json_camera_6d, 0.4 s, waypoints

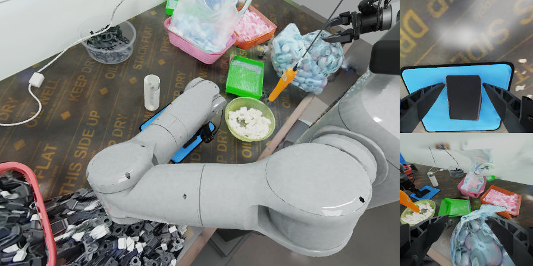R 465 -367 851, -86 4 51, 28 -79 54, 79. L -44 20 841, -22 44 87, -70 55 -45, 78. Camera 747, 16 -50 -85
{"right": {"position": [0.465, -0.367, 0.851], "rotation": [-0.421, -0.608, -0.673, 0.282, -0.793, 0.540], "gripper": 0.079}, "left": {"position": [-0.044, 0.020, 0.841], "rotation": [0.683, 0.706, -0.186, -0.697, 0.555, -0.455], "gripper": 0.078}}

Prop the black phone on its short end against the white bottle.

{"right": {"position": [0.465, -0.367, 0.851], "rotation": [-0.421, -0.608, -0.673, 0.282, -0.793, 0.540], "gripper": 0.079}, "left": {"position": [-0.044, 0.020, 0.842], "rotation": [0.683, 0.706, -0.186, -0.697, 0.554, -0.456], "gripper": 0.037}}
